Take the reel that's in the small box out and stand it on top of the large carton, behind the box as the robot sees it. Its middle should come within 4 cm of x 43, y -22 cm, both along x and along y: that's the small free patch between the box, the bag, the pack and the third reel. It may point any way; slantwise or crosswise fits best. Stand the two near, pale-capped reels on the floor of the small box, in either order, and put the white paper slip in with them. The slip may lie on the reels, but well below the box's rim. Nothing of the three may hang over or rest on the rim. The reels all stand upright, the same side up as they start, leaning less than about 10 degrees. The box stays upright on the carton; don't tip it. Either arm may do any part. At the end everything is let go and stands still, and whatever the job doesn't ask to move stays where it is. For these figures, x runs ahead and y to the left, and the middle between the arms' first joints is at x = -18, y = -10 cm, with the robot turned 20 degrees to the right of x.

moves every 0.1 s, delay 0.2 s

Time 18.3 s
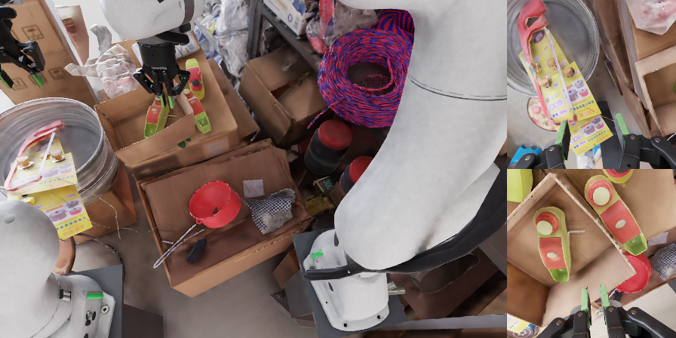C560 R461650384502597478600498500017e541528333 L379636379500600499598500519059e413514280

R543504515497480509500
R527517505498487506500
R514523498499493504500
R502520494499496502500
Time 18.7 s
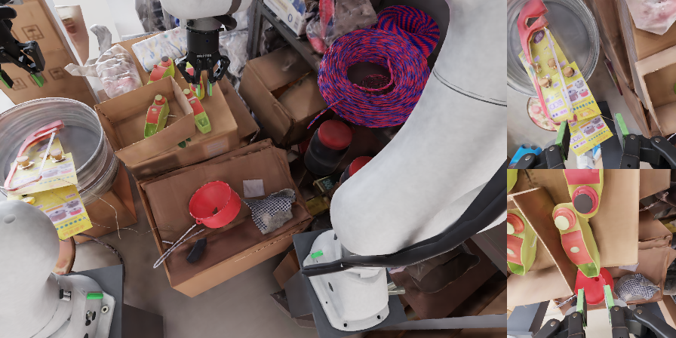C560 R483651394496596474594513533026e550525333 L379636379500600499598500519059e413514280

R500512495
R500502498
hold
hold
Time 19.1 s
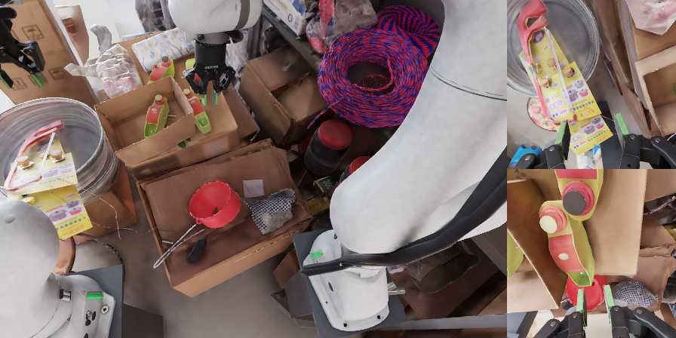C560 R483657392495596473592515536026e551526335 L379636379500600499598500519059e413514280

hold
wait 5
R500505499
R500510498499500501500
R499520496499500502500
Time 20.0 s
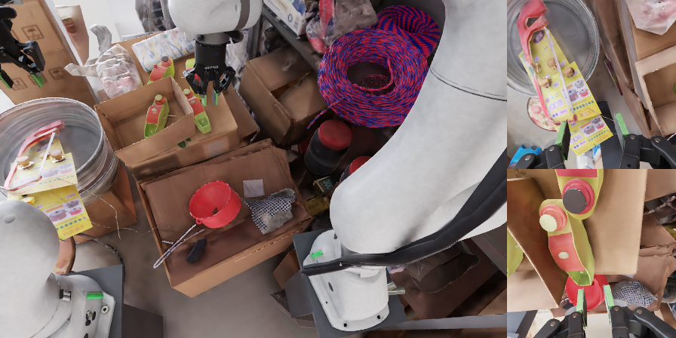C560 R483657392496596473592514536026e551526335 L379636379500600499598500519059e413514280

R498525495499500503500
R498525494
R498521495
R498513497
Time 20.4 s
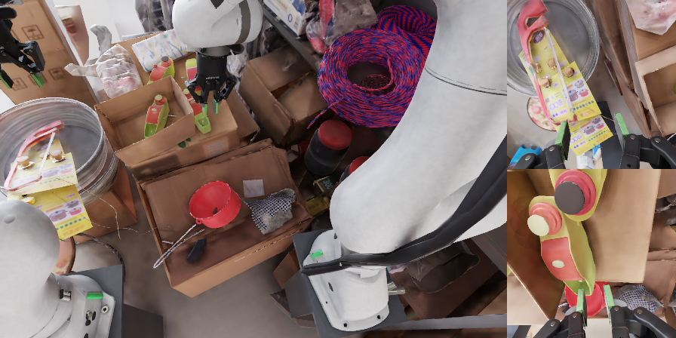C560 R483665390493596472592517536026e550528338 L379636379500600499598500519059e413514280

R499509499
R498505500500500500490
R496504499500500500490
R497503499500500500476
